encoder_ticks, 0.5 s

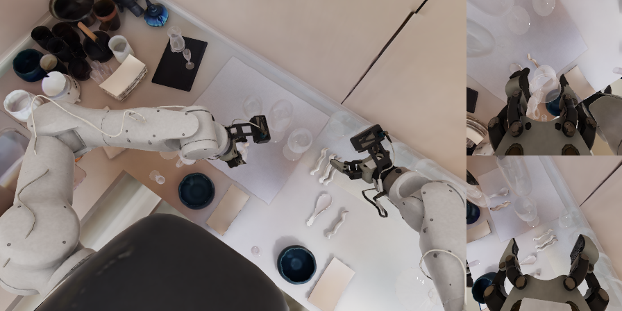R joints 35 -58 -58 -78 10 -34 1, 559 -125 200, 31 69 -65, 91 -41 0, 109. L joints 34 -44 -32 -117 28 18 -76, 399 116 138, 30 -27 -92, -66 -75 0, 52. Camera 202 -4 955, 21 15 -97, 59 -81 0
2446,1391,1393,1163,2161,1660,2060,109,2430,1552,1687,715,2368,2248,1188,52

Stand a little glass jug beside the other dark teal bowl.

2444,1391,1393,1163,2161,1662,2060,110,2355,1430,1798,716,2400,2343,1171,28
